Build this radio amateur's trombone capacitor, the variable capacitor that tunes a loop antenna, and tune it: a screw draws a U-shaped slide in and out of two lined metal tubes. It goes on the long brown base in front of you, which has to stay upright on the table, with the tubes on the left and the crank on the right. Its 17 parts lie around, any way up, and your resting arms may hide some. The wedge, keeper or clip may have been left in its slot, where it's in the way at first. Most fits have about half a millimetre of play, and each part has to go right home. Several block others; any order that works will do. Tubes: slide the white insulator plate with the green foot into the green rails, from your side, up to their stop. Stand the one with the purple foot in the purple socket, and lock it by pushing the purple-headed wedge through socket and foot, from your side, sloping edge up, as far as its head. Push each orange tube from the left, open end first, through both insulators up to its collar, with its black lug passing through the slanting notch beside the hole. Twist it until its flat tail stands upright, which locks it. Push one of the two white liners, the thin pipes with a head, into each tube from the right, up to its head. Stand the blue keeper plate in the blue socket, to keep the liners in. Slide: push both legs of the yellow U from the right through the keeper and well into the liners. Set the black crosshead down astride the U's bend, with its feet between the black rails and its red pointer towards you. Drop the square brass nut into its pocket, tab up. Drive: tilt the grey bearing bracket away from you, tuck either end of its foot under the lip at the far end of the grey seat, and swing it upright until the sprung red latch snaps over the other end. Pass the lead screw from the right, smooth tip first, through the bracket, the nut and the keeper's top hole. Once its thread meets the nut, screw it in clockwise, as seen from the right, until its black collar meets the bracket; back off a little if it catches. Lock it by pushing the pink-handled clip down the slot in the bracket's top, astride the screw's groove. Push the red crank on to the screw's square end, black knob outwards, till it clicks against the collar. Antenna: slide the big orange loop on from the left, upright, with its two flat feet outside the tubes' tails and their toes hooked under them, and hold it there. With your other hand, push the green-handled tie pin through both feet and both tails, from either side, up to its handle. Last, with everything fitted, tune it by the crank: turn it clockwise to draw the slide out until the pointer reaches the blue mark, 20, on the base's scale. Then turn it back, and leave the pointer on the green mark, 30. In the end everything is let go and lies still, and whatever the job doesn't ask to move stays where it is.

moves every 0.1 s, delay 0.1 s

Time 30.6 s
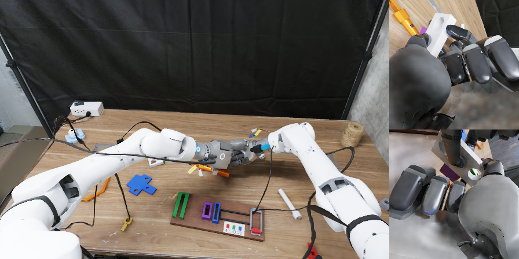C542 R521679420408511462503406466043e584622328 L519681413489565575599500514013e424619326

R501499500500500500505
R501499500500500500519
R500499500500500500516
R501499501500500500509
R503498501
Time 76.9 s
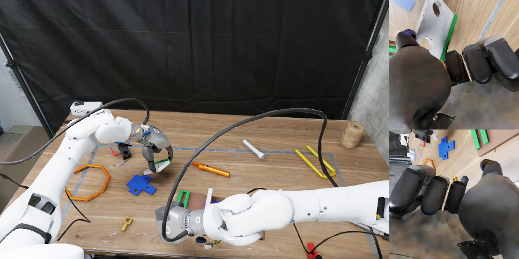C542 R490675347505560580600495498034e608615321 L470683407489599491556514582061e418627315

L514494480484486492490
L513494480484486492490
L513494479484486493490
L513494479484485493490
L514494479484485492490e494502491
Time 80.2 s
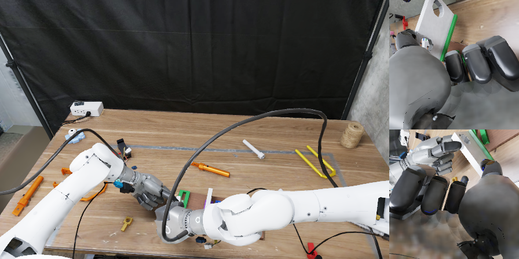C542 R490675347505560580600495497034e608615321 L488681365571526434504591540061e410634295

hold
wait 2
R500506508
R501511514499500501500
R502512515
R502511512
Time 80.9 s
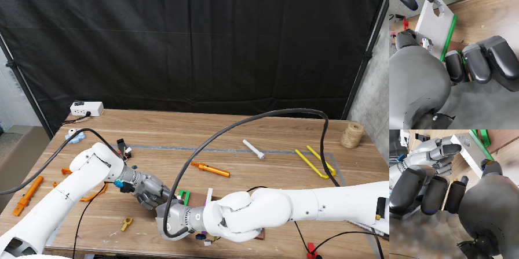C542 R490677351504561579600496497034e608615321 L488681365571526434504591541060e410634295

R501508509
R501507507
R500506505
R500506505
R499505504
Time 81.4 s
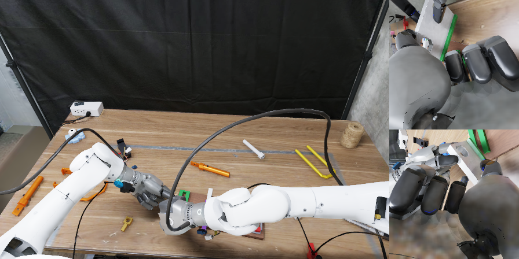C542 R491680356505560579600496496034e609616320 L488681365571526434504591541060e410634295

R499505503
R499504502
R499503500500499501486
R499502498500499501486
R500502497499499500494
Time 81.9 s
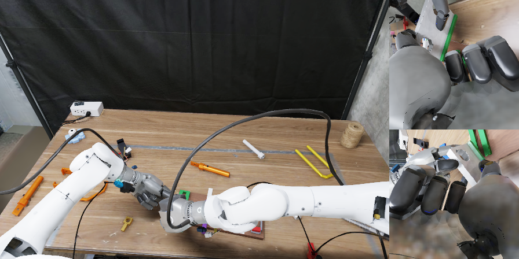C542 R490682357504560580600497497022e609616320 L488681365571526434504591541060e410634295

R500501498
hold
hold
hold
R500500499500500500489
R500500499500500500489
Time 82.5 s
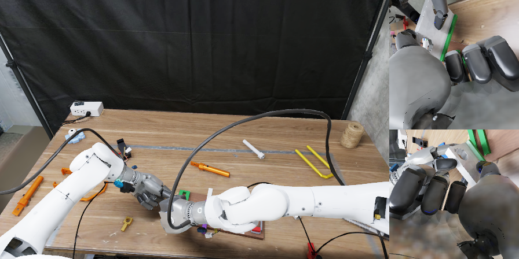C542 R491682357504561579600497497017e609616320 L488681365571526434504591541060e410634295

hold
hold
hold
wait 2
R500501500500500500488
R500501500500500500488
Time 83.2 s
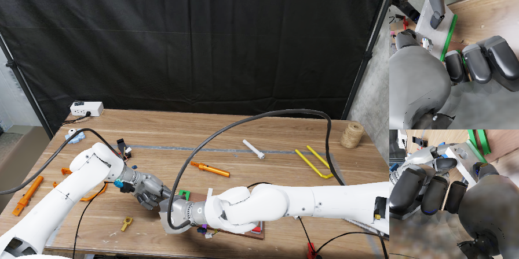C542 R490682357504561579600497497011e609616320 L488681365571526434504591541060e410634295

R500500500500500500493
R500500500500500500493
R500500500500500500493
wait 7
L500500500e493492501
L500499499500500500514e492491502
L498499499500500501510
L499499499500500501519
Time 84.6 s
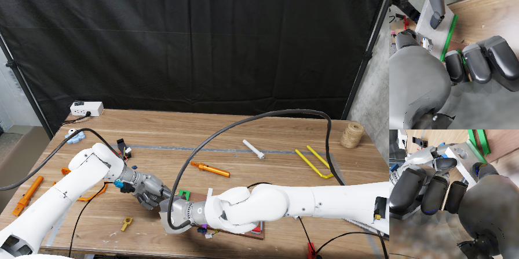C542 R491682357504561579600497497010e609616320 L488681365571526434504591541065e409632296

L499499500500500500513
L494498505500500500507
L489497509
R497503498492503501493 L483497516503502501500e493485511
R494506496484507502493 L481498521507505501500e493483514
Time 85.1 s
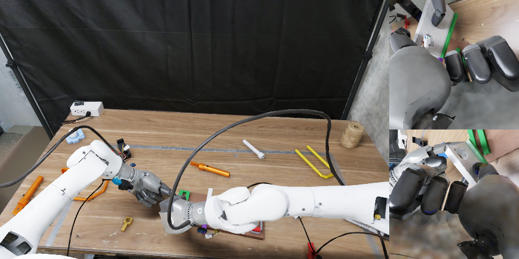C542 R491683356504563578600497497010e608616320 L486680367570526434505591541077e408631297

R491504500483509504493 L485502520510508501492
R491503503483510504493 L493505516512509501492
R493507501484508503493 L500508512514511500487
R493507501487507503493 L503510511516513500492
R495516501491505502493 L504511511517514500488
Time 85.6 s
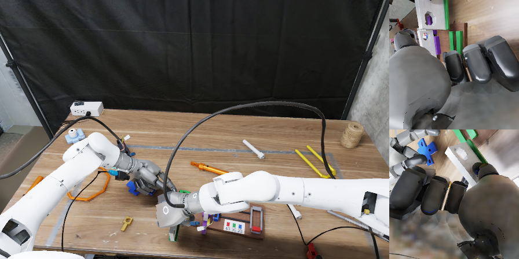C542 R487687354509584553598500483010e604617322 L483681375558542430515579560062e408628302

R496523501494504501493 L505511511517514500492e505499510
R499517500496502500493 L505511512517514500488e505498511
R500507498 L504511512518515500492
L504510512518514500488
L505510512517514500492
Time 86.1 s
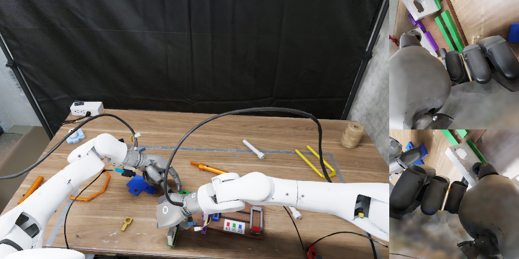C542 R486693354510587547598500479010e603619322 L486686381540564435534556576040e412628307

L505511512517514500488
L505510512518514499492
L505510512518514499488
L505510512517514500492
L505509513517514500488
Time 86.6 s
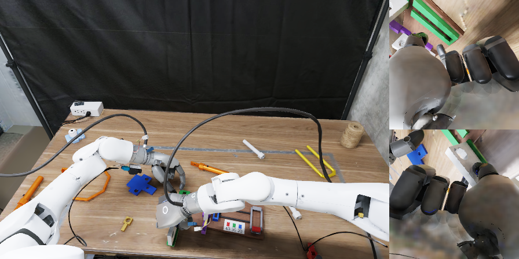C542 R486693354510587547598500479010e603619322 L488691386528581448553533578020e418629313

L505508513518515500492
L505508513518515500488
L506508513517514499492
L503503509510508499500
L501498505502502500500
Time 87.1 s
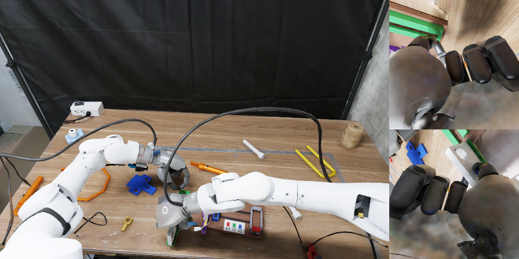C542 R486693354510587547598500479010e603619322 L491696391518593469573508568000e428625324

L499499502
hold
hold
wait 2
R500502502501501500493 L500507499
R500504504 L500512499
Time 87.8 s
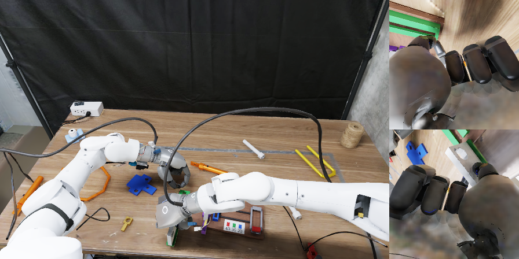C542 R486693354510587548598500479010e603619322 L491696392518594470572508569000e429624325

R500504503 L500509499
R501504501500501501493 L500506500
R501504501 L500507500501501500500
R502504500 L500507500
R502504501 L500504500
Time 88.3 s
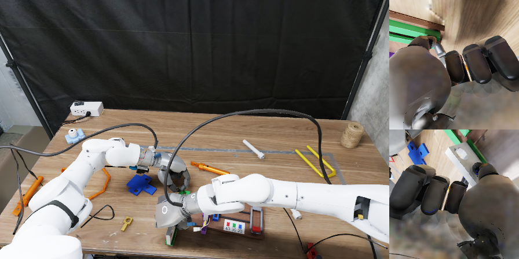C542 R485693355509587548598502479010e603620321 L491700392518594470573508568000e432623327

R502505501 L500504500
R502504501 L499505498
R502503501 L498506497499500501500
R502502501 L497508496e499496502
R502502501 L497509495498501502500e499496502
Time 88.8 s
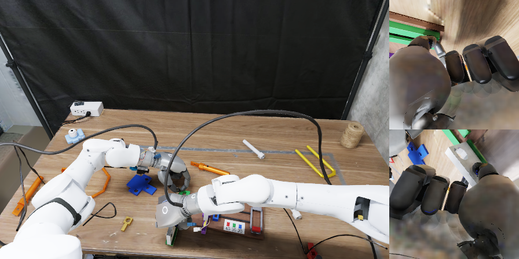C542 R486694355509587548598502479010e602620321 L492701392520593470572506569000e433622328

R502502500 L495509494498501504500
R502502500 L495508495499501504500e498501498
R502502500 L495509494
R502502501 L495509494
R502502501 L495509494
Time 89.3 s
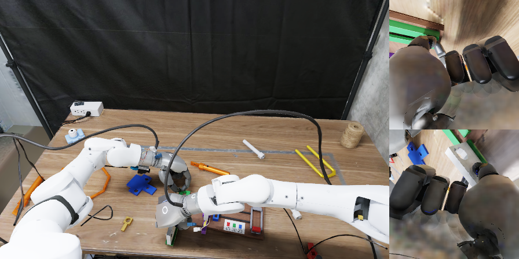C542 R486694355509587548598502479010e603620321 L492701392518594470573508568000e432621329

R502502501 L495509495
R502502500 L495508495
R502502501 L495508495
R501502501 L495509494
R501502500 L495509494
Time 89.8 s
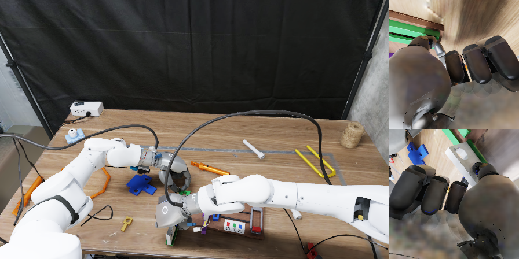C542 R486694355509587548598502479010e603620321 L492701392518594470573507568000e432621329

R501502500 L495508495
R502502500 L495508495
R502502500 L495509494
R501502500 L495509494
R501502500 L495508495
R501502500 L495508495
R502502500 L495509494
R502502500 L495509494
R501502500 L495509495
R501502500 L495508495
R501502500 L495508495
R501502500 L495509494
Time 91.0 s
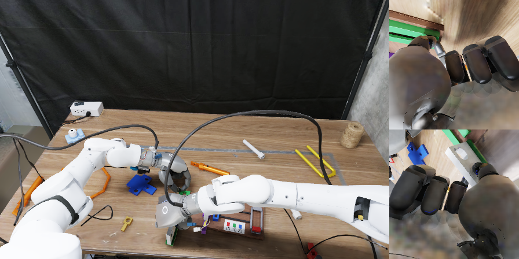C542 R486694355509587548598502478010e603620321 L492701392519594470573507568000e432621329

R502502500 L495509494
R502501500 L495508495
L495508495
R502501500 L495509494
R503501500 L495509494
R503501501500501499493 L495508495
R504501501 L495508495
R503500500 L495509494
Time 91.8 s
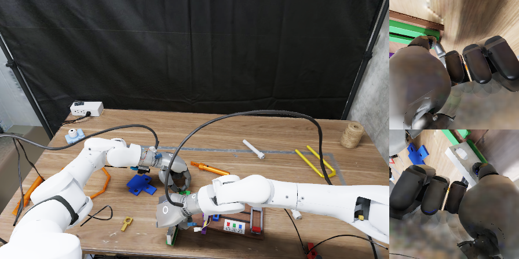C542 R486694356510587548597501478010e603620321 L492701392518594470573507568000e432621328

R502500500 L495509494
L495508495
L495508495
L495509494
L495509494
L495509495
L495508495
L495509495
L495509494
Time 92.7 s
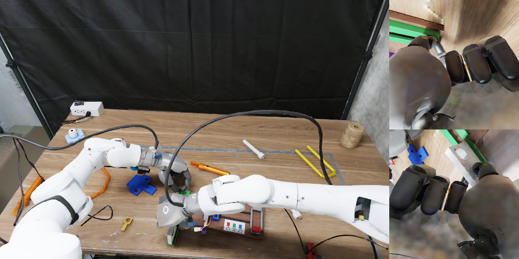C542 R486694355510587548597501478010e603620321 L492701392519594470573507568000e432621329

L495508494
L495508495
L495509495
L495509495
L495509495
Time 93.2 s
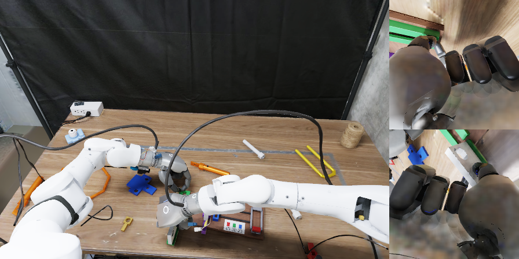C542 R486694355510587548597501478010e603620321 L492701392519594470573507568000e432621328

R501500502 L495509494
R501500503 L495508494
R501500505 L495508495
R501501506 L495509495
R501501507 L495509495
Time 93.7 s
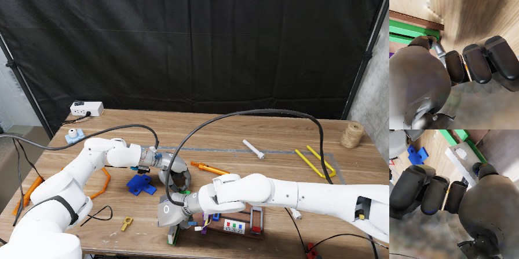C542 R487694356510587548598501478010e603620321 L492701392519594470573507568000e432621328

R500500500 L495509495
L495509495
L495508495
L495508495
L495509494
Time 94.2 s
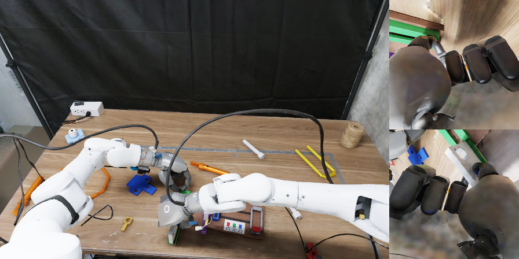C542 R487694356510587548598501478010e603620321 L492701392518594470573507568000e432621329

L495509494
L495509495
L495508495
L495509495
L495509495
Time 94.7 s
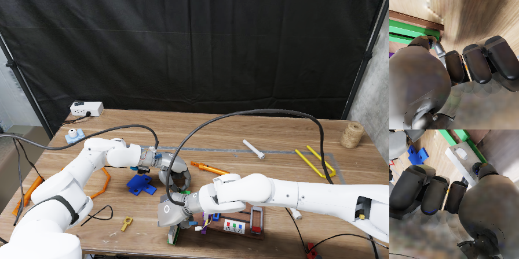C542 R487694356510587548597501478010e603620321 L492701392519594470573507568000e432621329

R499500500 L495509495
R498500500 L495509494
R498500500 L495509494
R498500500 L495508495
L495508495
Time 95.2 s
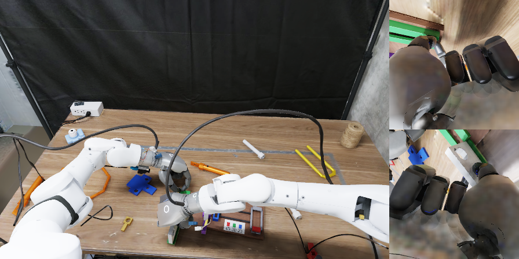C542 R487694356510587548597501478010e603620321 L492701392518594470573507568000e432621329

L495509495
L495509495
L495509495
L495509494
L495508495
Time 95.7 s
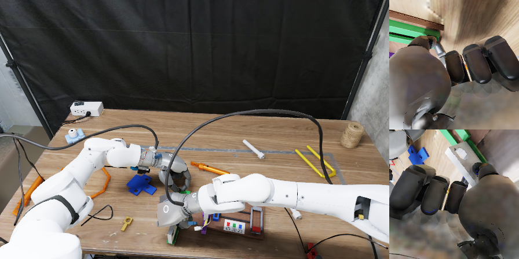C542 R487694356510587548597501478010e603620321 L492701392518594470573507568000e432621329

L495508495
L495509494
L495509494
L495508495
R499500500 L495508495
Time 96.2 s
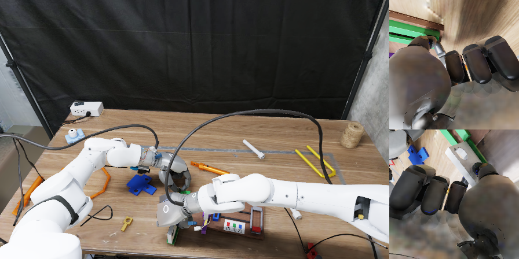C542 R486694356510587548597501477010e603620321 L492701392518594470573507568000e432621328

L495509495
L495509495
L495509495
L495509495
L495509494
L495508495
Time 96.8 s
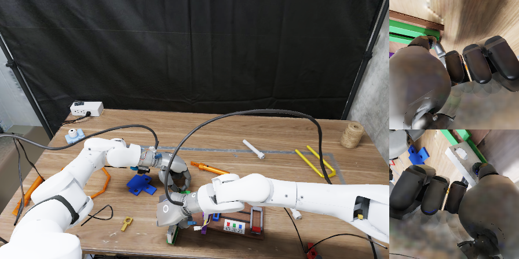C542 R486694356510587548597501477010e602620322 L492701392518594470573507568000e432621329

L495508495
L495509495
L495509494
L495509495
L495508495
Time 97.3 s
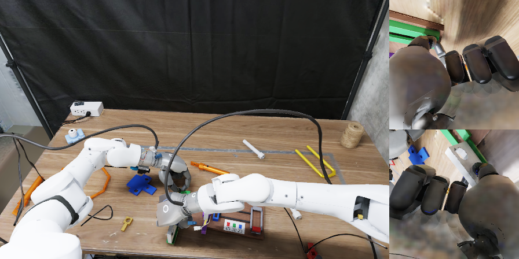C542 R486694356510587548597501477010e602620322 L492701392519594470573507568000e432621329

R500500501 L495509495
R500500503 L495509495
R501500504 L495509495
R500500500 L495509495
L495508495
L495508495
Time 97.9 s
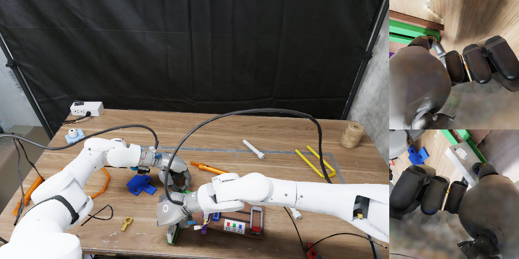C542 R486694357511587548597501477010e602620322 L492701392519594470573507568000e432621329

L495509495
L495509495
L495509494
L495509495
L495508495
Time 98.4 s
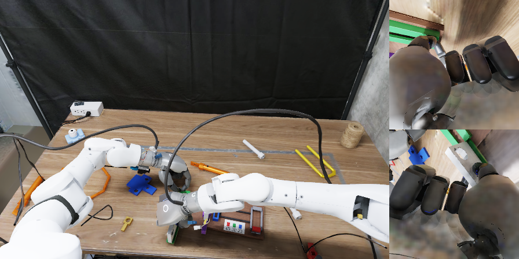C542 R486694357511587548597501477010e602620322 L492701392518594470573507568000e432621329

L495509495
L495509495
L495509495
R500499500 L495509495
R501499502 L495509495
